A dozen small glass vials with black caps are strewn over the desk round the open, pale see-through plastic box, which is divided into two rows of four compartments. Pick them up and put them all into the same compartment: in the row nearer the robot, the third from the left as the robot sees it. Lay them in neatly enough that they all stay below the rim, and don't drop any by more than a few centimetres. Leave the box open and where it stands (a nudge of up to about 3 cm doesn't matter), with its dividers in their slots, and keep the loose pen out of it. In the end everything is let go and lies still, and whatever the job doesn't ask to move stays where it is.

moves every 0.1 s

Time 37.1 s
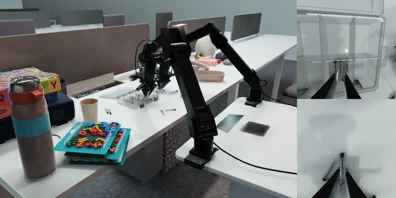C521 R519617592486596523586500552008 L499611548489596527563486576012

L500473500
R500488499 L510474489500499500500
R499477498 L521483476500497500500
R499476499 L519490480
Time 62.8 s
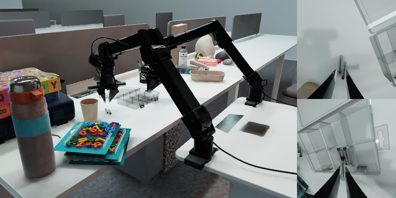C521 R501605547463592489575537554008 L454606517489596524591500541018

R490494497501489510500 L497502498500505499500
R490494496501489510500 L497502497500505499500
R490494497501490510500 L497503496500504499500
R489493496501490510500 L498503497501503499500
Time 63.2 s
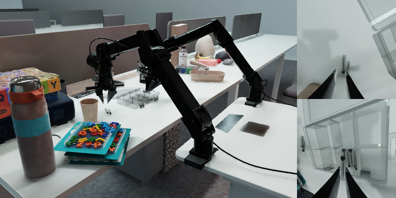C521 R499606546457589485565542564008 L452607516490597524593501537018

R489494497501490510500 L497504498
R492494498500493507500 L499503499
R495493500500497505500 L501502501
R496493500499499504500 L502501502
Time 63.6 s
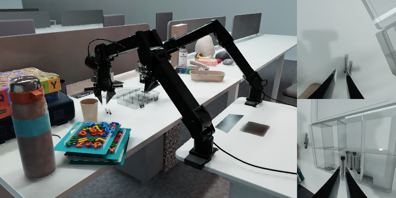C521 R497606545454587482558545568008 L451607515490597524593501537018

R497493500499500503500 L502501502
R497493500 L502501502
R497493500 L502501502
R497495500 L502501501
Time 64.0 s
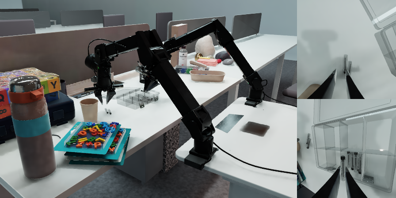C521 R497605545452586482557546568008 L451607515490596525593500536018

R499497500
hold
hold
hold
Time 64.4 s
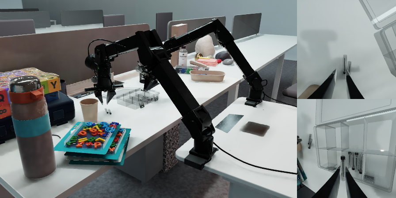C521 R497604545452586482556546568008 L451608515491596525593500536018

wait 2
R500505499 L500505500
R499510498 L501512501
R499512498 L501514501
R499513498 L501514502501501501500
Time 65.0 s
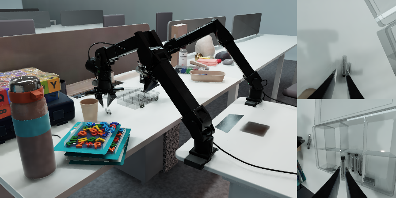C521 R496606545451585482556547568008 L452612515491596525593499536018

R500514498 L500513502
R500514498 L500511502
R500511498 L499507502
R500509498 L500506501
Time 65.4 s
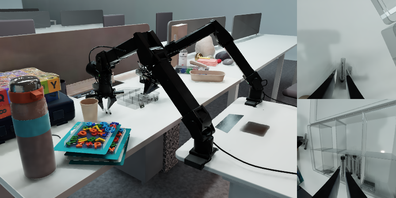C521 R496609545451585482556547568008 L452615515490596526594500535018

R500507498500500499505 L501505501499500500495
R500506498500500499505 L501503501499500500495
R501505499
R501505499
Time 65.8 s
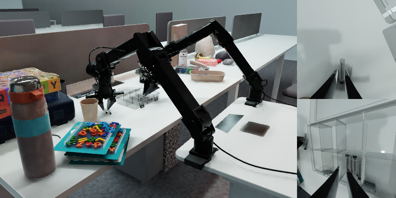C521 R496609545451585482556547568012 L452616515491596526594500535014

R501505499
R501504499
R501503499
hold
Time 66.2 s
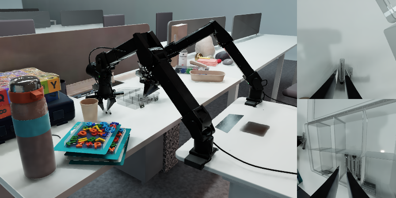C521 R497610544452585481556547568012 L451616515490596525593500535014

R501488501 L500500500500500500492
R501475502500502499500 L500500500500500500492
R512475512498507495500
R523480521498512492500
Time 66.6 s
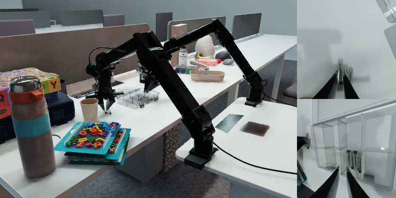C521 R499605546454587482561546565012 L451616515490596525593500535008

R523490521498511492500
R525497524498512492505 L501489500
R528499524498513492505 L502479501
R525498522499512493500 L502477501
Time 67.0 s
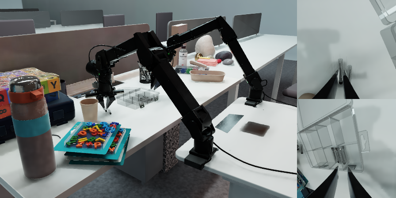C521 R508604554460591486574541553017 L452613515491596525594500535008

R523498522499512493500 L512477508501499500500
R523500521499512493500 L522479515502498499500
R524501521499512492500 L528480519502498499500
R521500520499512493500 L530484520503497498500
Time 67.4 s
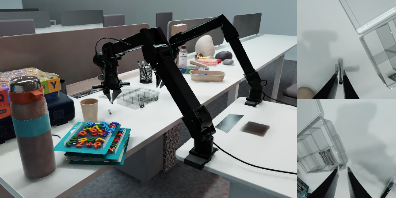C521 R515604561466593489584535541017 L460606521491596526593499536008

R520500517499513493500 L530489519503495497500
R520501516500513493500 L531491521503494497500
R514500511500509495500 L519492514503496498500
R513500511500510494505 L519493515504495498500
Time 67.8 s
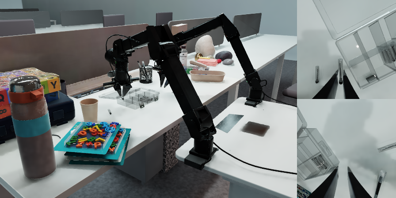C521 R521605565472596492591529529018 L470604528494596528591494540008

R515500513500512493505 L523493517504493497500
R516500514501513493500 L526493520505493496500
R517501515501516492500 L530493524506492495500
R517501516501518491500 L530494523508490493500
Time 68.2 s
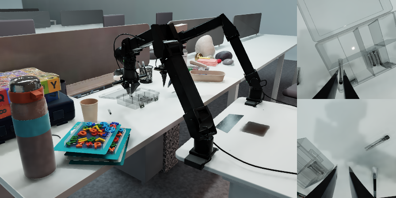C521 R525606569478598496597522513022 L480603535496595532587488547008

R513500512501513494500 L519495515506492495500
R513501511502514493500 L517494514506492494500
R515503511502517492500 L520495516507490493500
R516503513502521490500 L521495517508488491500
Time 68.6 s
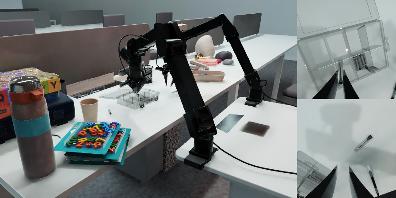C521 R529606573486599501599514495022 L487603540500593537580478556008

R516503513503521490500 L521495518509489490500
R515503512504521490500 L517495516509489490500
R515502510504521491500 L515495514508489490500
R514502510505522491500 L513494512507490491500
